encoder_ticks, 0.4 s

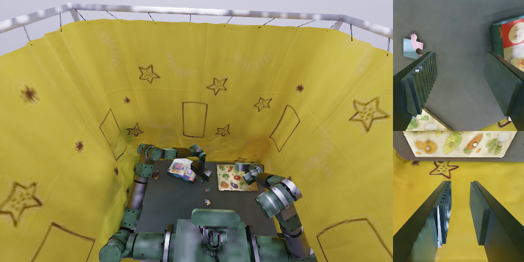R joints 68 120 -75 -118 0 4 32, 485 -260 229, 64 0 -77, 0 100 -1, 18. L joints -38 102 53 -81 28 -53 -14, 450 28 76, 0 -1 -100, 60 80 -1, 46. Camera -117 74 1147, 70 0 -71, 2 -100 3
2817,3410,1190,704,2048,2098,2414,18,1614,3208,2648,1122,2363,1448,1891,46

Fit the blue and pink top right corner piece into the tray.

2817,3410,1190,704,2048,2098,2414,17,1641,3296,2606,1142,2381,1471,1948,46
